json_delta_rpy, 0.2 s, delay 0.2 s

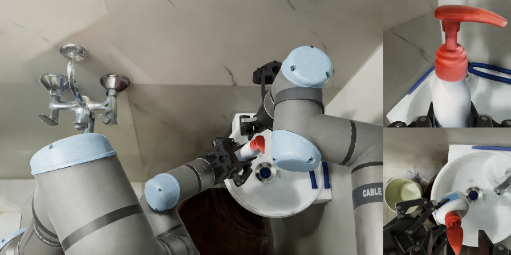R 495 -114 248, 0 0 -100, 26 -97 0, 58. L 492 -107 116, 61 -65 -45, -76 -65 -8, 40. Camera 149 35 1051, 38 2 -93, 19 -98 6

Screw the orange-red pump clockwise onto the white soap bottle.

{"right": {"position": {"x": 0.0, "y": 0.2, "z": 6.2}}, "left": {"grip": 0.01}}
